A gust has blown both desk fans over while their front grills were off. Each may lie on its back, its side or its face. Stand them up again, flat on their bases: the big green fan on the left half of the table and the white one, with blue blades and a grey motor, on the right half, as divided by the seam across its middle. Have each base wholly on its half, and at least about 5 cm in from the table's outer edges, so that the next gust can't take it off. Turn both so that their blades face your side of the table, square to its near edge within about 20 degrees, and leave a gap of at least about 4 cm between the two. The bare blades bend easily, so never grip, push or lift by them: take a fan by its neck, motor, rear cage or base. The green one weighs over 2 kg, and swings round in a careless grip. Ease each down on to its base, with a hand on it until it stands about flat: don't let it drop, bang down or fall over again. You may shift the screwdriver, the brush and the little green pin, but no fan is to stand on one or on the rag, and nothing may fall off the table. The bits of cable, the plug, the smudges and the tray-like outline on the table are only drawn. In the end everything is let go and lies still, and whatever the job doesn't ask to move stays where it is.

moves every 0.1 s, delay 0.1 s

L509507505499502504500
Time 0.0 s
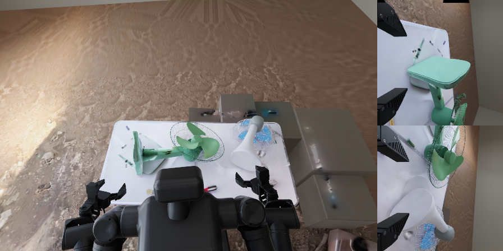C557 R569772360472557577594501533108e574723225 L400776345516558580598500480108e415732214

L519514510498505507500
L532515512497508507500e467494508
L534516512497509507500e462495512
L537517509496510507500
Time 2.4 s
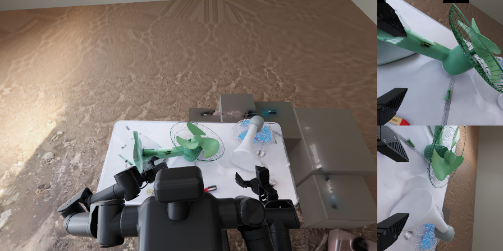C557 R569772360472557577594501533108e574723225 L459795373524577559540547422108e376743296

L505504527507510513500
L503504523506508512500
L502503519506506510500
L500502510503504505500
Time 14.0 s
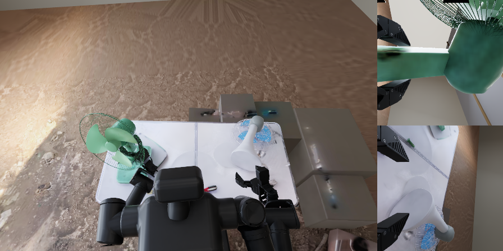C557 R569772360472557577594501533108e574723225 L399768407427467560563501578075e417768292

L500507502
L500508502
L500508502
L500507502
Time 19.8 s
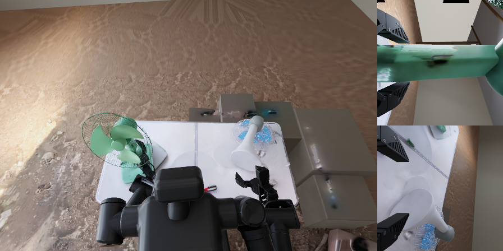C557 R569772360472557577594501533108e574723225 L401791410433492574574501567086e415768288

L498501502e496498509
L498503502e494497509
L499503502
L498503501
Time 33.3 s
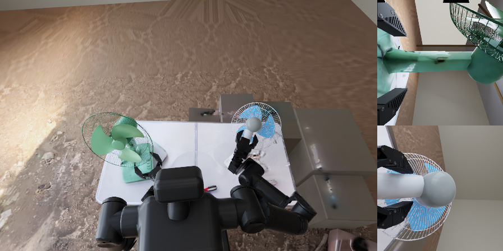C557 R582766411542524588590502456065e607739289 L421793389432491573573500568108e422770276

R479500468515500493490
R486505479508500496490
R487510478507500496490
R484510471511501494490
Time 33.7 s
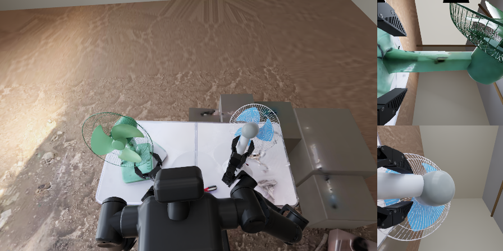C557 R576763401544502590590503456065e600745280 L421793389432491573573500568108e422770276

R486513477507500496490e479514482
R487517478506500496490e476515482
R487518473508502494490
R489520478505502495490
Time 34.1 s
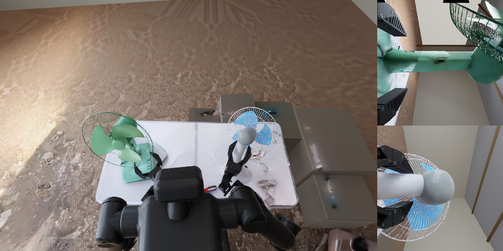C557 R570762391543482588590504457065e592751274 L421793389432491573573500568108e422770276

R492522483503501496490
R493522483503501496490e476512489
R493524484502502496490e474512488
R500522490499503498490
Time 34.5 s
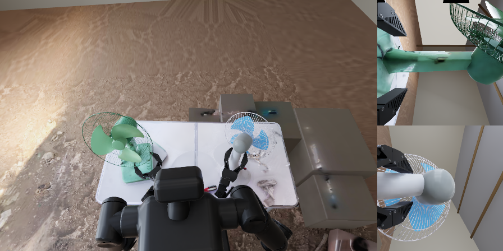C557 R565763384541468585590503457066e585755272 L421793389432491573573500568108e422770276

R502518493499502498490
R500500500500500500460
R500500500500500500460
R499496499502500499460
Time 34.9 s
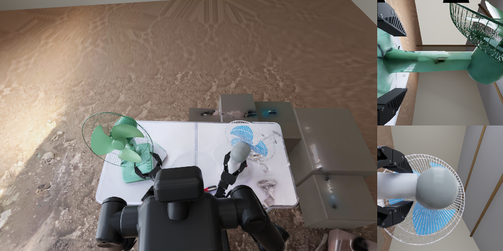C557 R565767382543469585590502456063e582756270 L421793389432491573573500568108e422770276

R500498499502500499460
R500498501501500500460
R500499501501500500460
R500499501500500500540
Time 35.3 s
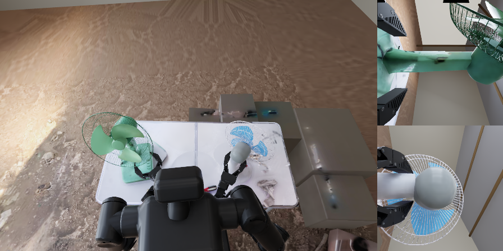C557 R565767382542468585590503456062e582756270 L421793389432491573573500568108e422770276

R500500501500500500540
R500501501500500500539
R500502501500500499523e490503494
R495505491500500499509e485503487
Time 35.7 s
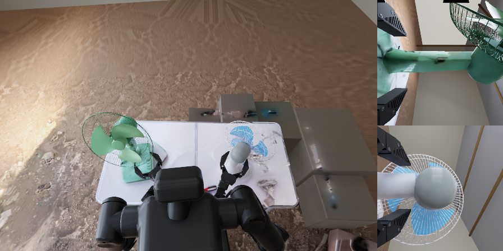C557 R565767382542468585590503456099e582756269 L421793389432491573573500568108e422770276

R492509480
R487513473
R484513470
R483514470e480499478
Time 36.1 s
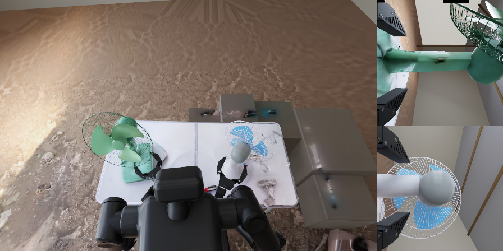C557 R561769374543467584590502456105e577757264 L421793389432491573573500568108e422770276

R488511479e481500482
R493510482
R493507484
R492508484
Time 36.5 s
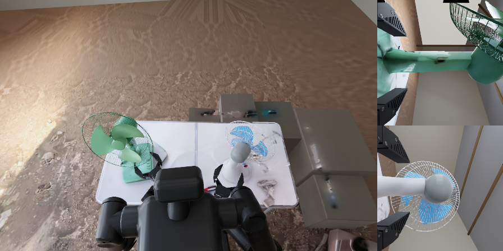C557 R557773365543467584590502456105e572757258 L421793389432491573573500568108e422770276

R492507487
R493505490
R494504492e490500493
R495504493e490500493
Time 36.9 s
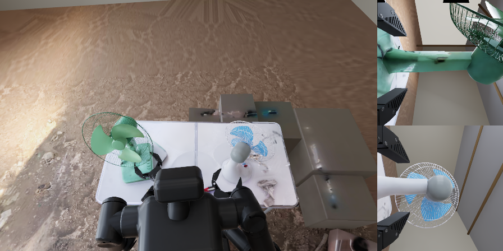C557 R554775360542467584590502456105e570756256 L421793389432491573573500568108e422770276

R498504494
R498503495
R497502495
R497503495
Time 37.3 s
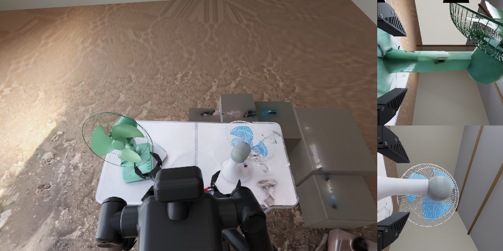C557 R553776358543467584590502456105e567756254 L421793389432491573573500568108e422770276

R497502496
R498502498
R498501499
hold
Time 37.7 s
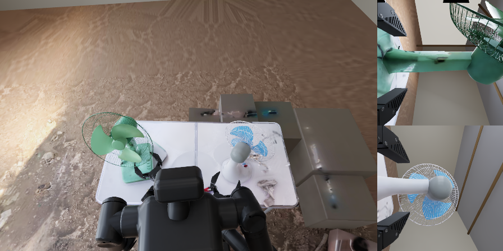C557 R553776357543467584590502456105e567756254 L421793389432491573573500568108e422770276

hold
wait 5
R492502505498497497500
R485504509496494494500
R478505513494490491500
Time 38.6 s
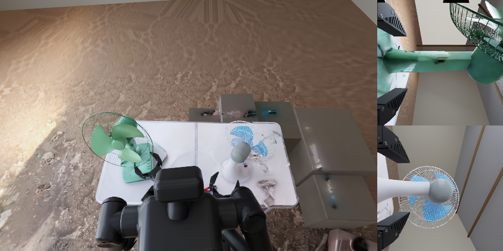C557 R550777358539468586591499458105e567756254 L421793389432491573573500568108e422770276

R473506515493488489500
R473505515492488488500
R473503514491488487500
R476500513491488488500e523490499
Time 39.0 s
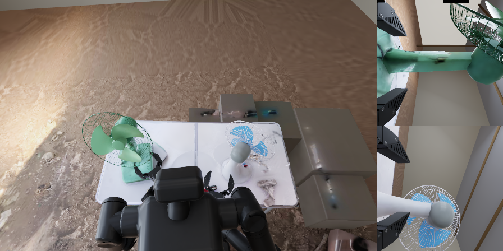C557 R539780364519473594595479475105e572754254 L421793389432491573573500568108e422770276

R477499512491488488500e524489499
R477496511492487488500
R479495510492487489500
R483494510491488488500
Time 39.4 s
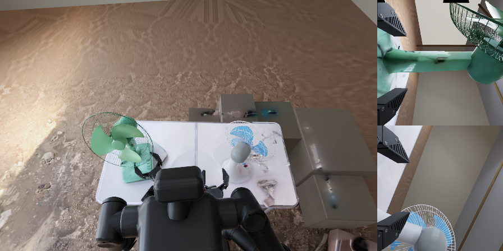C557 R528780369497484599592461497105e580750253 L421793389432491573573500568108e422770276

R485492510491488488500
R486490509492487489500
R486489508492487489500
R488488508491488488500
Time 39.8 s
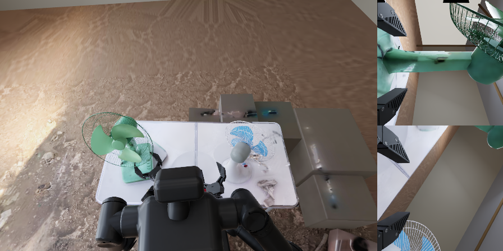C557 R521778373477500597582446519105e589744253 L421793389432491573573500568108e422770276

R489486507492488489500
R490484507492487489500
R491485507492487489500
R493483507492487489500
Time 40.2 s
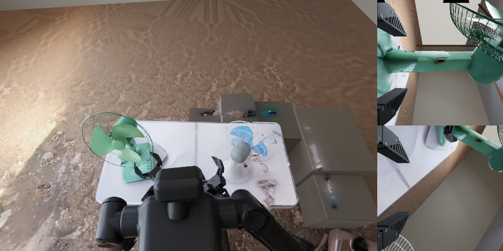C557 R516775375461518590567438541105e598738257 L421793389432491573573500568108e422770276

R494483506492486489500
R495480506493486489500
R496480506493487488500e516490523
R498479506493487488500e514492525
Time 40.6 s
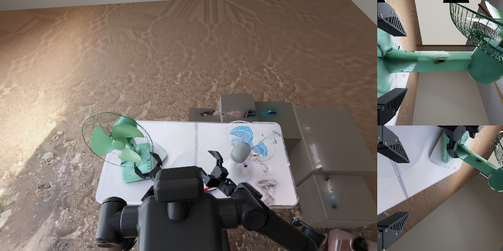C557 R513770376449537577546436561105e607732266 L421793389432491573573500568108e422770276

R499478506493486489500
R502477507494486489500
R504476507494487489500
R505476506494487489500
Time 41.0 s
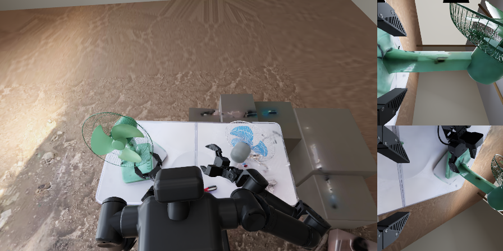C557 R513764377442558558519441578105e613727279 L421793389432491573573500568108e422770276

R506476507495486489500
R509476507495486489500
R512477507495486488500
R514477506495486488500
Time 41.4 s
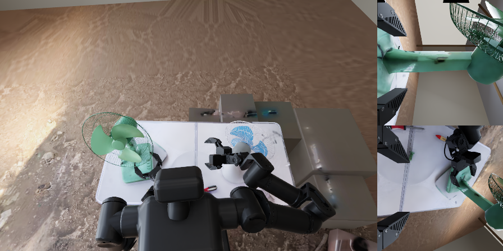C557 R515758377441570540496448585105e617721292 L421793389432491573573500568108e422770276

R516477506495487488500
R518478506494487488500
R520479505494486488500
R524481504494486488500
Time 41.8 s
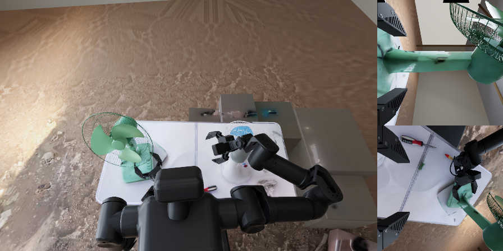C557 R521750377448583520470460586105e620704305 L421793389432491573573500568108e422770276

R527481503494487488500
R532483502494487487500
R533484501494486486500
R533486500494487487500
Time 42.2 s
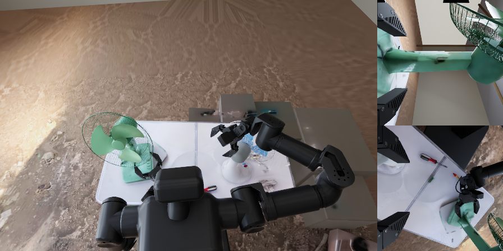C557 R532743376460592503447474581105e619678310 L421793389432491573573500568108e422770276

R534486500494487488500
R521492500496492493500
R522493501497493493500
R527492497496491492500
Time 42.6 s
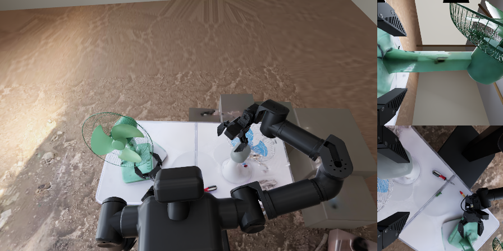C557 R543739376474596491432489573105e615668314 L421793389432491573573500568108e422770276

R527491500497492492500
R522494500498493494500
R518496500499495495500
R515496500499496496500
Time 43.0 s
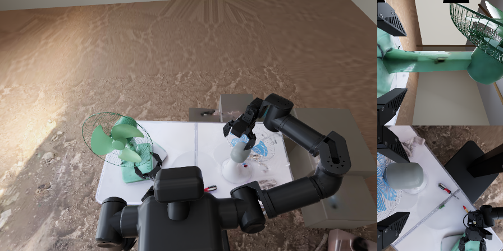C557 R553736375485598484424499565105e613665315 L421793389432491573573500568108e422770276

R513496499499496496500
R510497500499497497500e494488501
R508498500499498498500e493486501
R508498499499499498500
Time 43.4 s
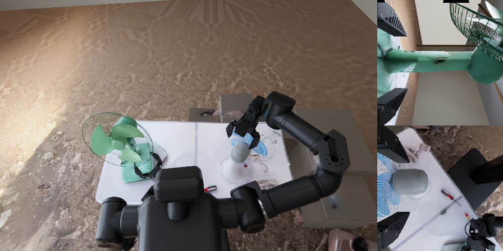C557 R559735375491598482421504561105e612663316 L421793389432491573573500568108e422770276

R506498499499499498500
R506498499500498498500
R506498499500498498500e493487500
R505498500e492485501
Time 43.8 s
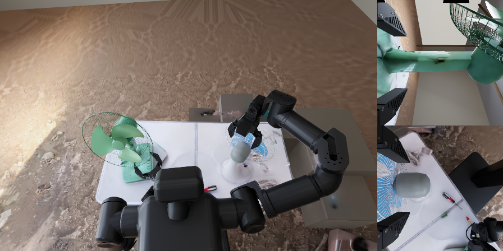C557 R561735375493598481420505559105e611661316 L421793389432491573573500568108e422770276

R504498500
hold
hold
hold
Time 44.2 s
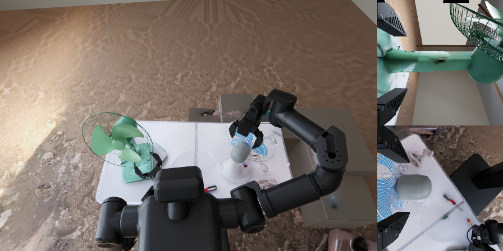C557 R562735375494598481419506559105e610658316 L421793389432491573573500568108e422770276

hold
R499513497499499500500
R500526495
R501536491
R499537491
R499530492
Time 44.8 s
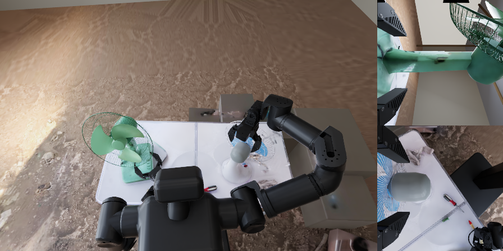C557 R562744373494598481419506558105e611660316 L421793389432491573573500568108e422770276

R499527492
R499525494
R499523493
R499518495
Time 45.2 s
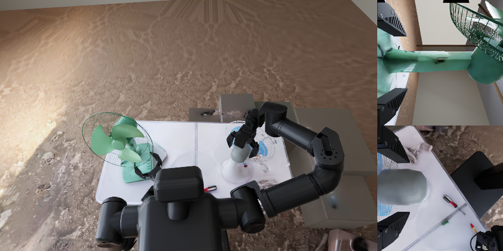C557 R561755371494598481419506558105e612664318 L421793389432491573573500568108e422770276

R499514496
R500512496
R500510497
R500508497
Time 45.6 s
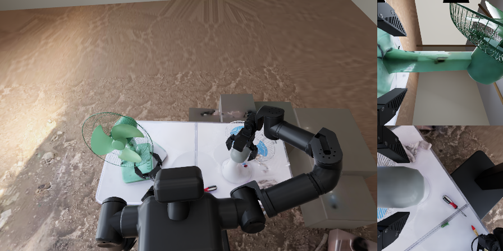C557 R561760370494598481419507558105e612665318 L421793389432491573573500568108e422770276

R500507498
R500507498
R500507498
R499507498
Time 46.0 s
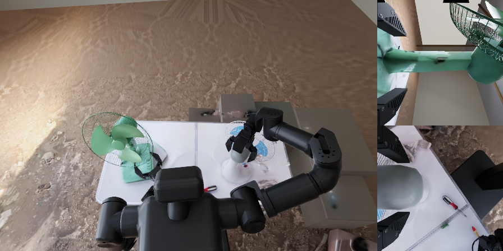C557 R561762369494598481419507558105e612666319 L421793389432491573573500568108e422770276

R500505498
R500503498499500500460
R500501499499500500460
R500500500500500500460
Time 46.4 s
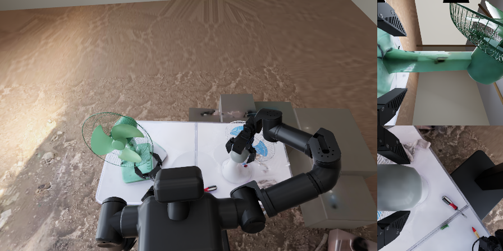C557 R561764369494598480419507558093e612666319 L421793389432491573573500568108e422770276

R500500501500500500460
R500500501500500500460
R500499501500500500460
hold
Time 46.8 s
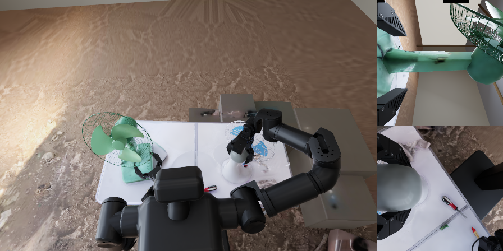C557 R561764369494598480419507558085e612666319 L421793389432491573573500568108e422770276

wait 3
R499496502500503500490
R499493502500506500490
R498491504501510500490
R495490506501512500490
R494492508501515500490
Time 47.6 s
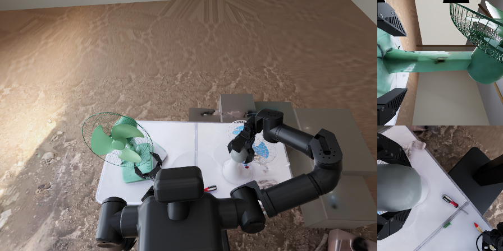C557 R561763369492598479426508567085e613666318 L421793389432491573573500568108e422770276

R495495509501517500490
R496496510502517500490
R496496510502517500490
R496495510501517500490
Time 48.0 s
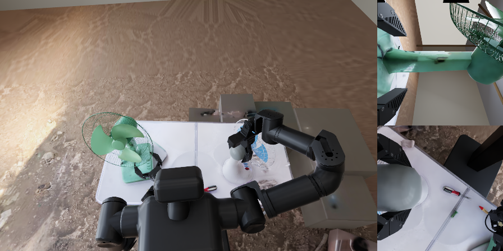C557 R559762372487598482445508583085e613665316 L421793389432491573573500568108e422770276

R497496510501517500490
R498496511501517500490e502502497
R498495512502517500490e502503498
R497495512502517500490
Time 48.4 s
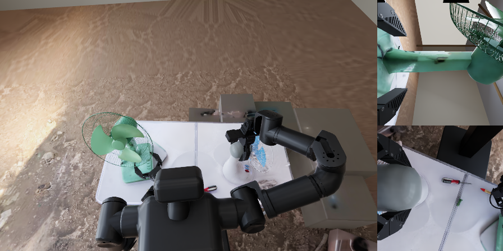C557 R559763375484598486469509595085e613664316 L421793389432491573573500568108e422770276

R497494512502517500490
R499494513502517500490
R500495513502517500490
R500496512501517500490
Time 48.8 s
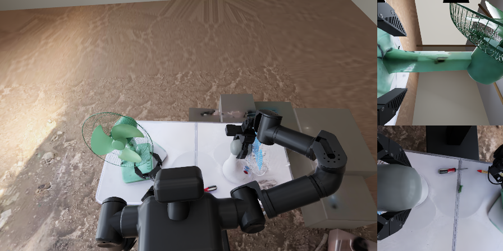C557 R559762379480598492499508600085e613664316 L421793389432491573573500568108e422770276

R500496512501516500490
R501495513501517500490
R502495514502517499490
R503494514502517499490
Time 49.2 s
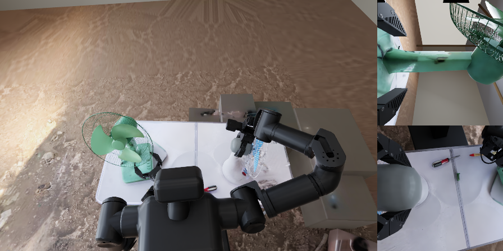C557 R560763382479598496521509597085e612664318 L421793389432491573573500568108e422770276

R503495513502517500490e500504505
R503495513502517500490e500505505
R503495513502517500490
R503494513501517500490
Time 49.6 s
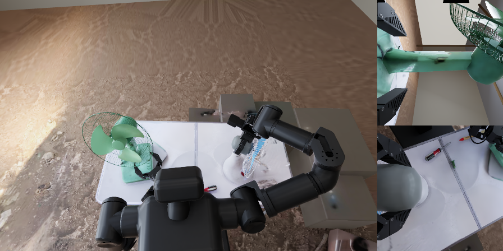C557 R562763386479598503548508587085e611665320 L421793389432491573573500568108e422770276

R505495512501517500490
R506495512502517500490
R506495512502518500490
R505495511501518500490
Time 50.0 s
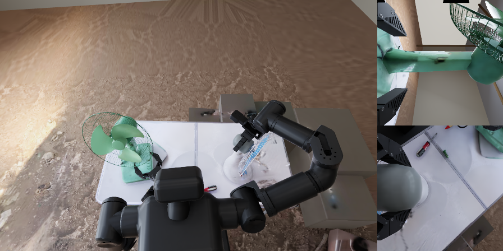C557 R564763389481598507567507574085e611666321 L421793389432491573573500568108e422770276

R505495510501517500490
R506495510502517500490
R507496509502518500490
R507496508501518501490
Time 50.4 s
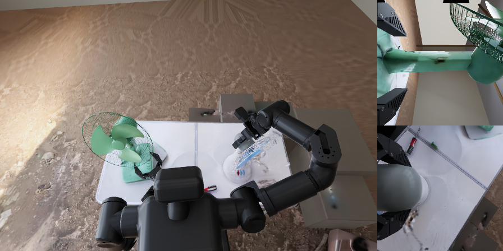C557 R566762392484598512584507554085e610666322 L421793389432491573573500568108e422770276

R506495508501518501490
R507495508501518500490
R507495507501518500490
R507496506501518500490e506506494
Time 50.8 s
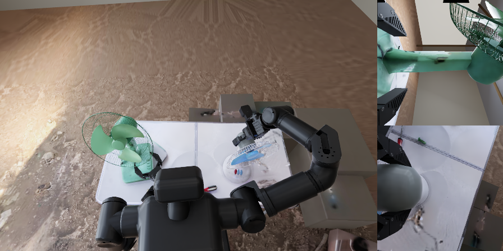C557 R569762393488598516595507531085e611666321 L421793389432491573573500568108e422770276

R506495505502518500490e507508492
R504496504502516501490
R501496503501514501490
R501499503501511501490
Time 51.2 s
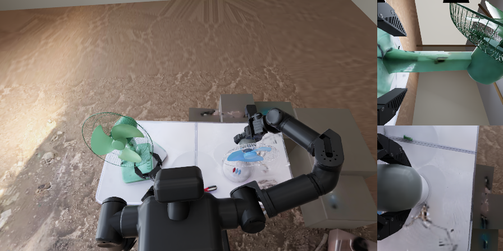C557 R572762394493598519600506506085e613668318 L421793389432491573573500568108e422770276

R501501503501507500490
R499499503501504500490
R497499502
R498501502
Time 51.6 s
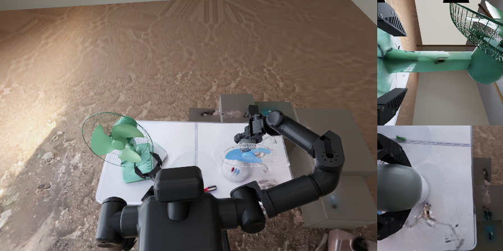C557 R573764394494598519600506497085e614669318 L421793389432491573573500568108e422770276

R499503502
R499502502
R499501501
hold
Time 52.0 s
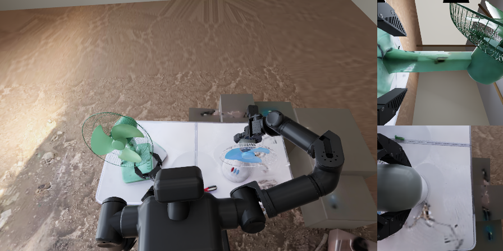C557 R573764395495598520600506496085e614669318 L421793389432491573573500568108e422770276

hold
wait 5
R500501500500500500524
R500501500500500500524
R500500500500500501521
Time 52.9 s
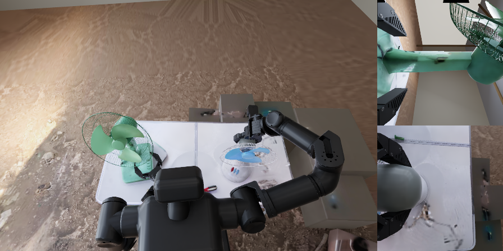C557 R573764395495598521600506497091e614669318 L421793389432491573573500568108e422770276

R500499500500500500512
R502488498
R503477496
R503459493
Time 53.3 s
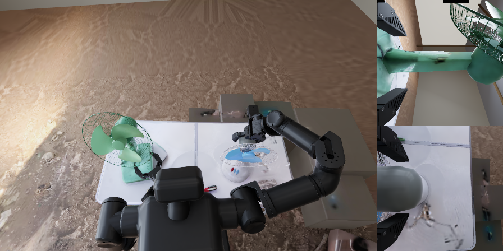C557 R573762394494598520600507497108e614669317 L421793389432491573573500568108e422770276

R504447490
R505439492
R506438492
R506462496
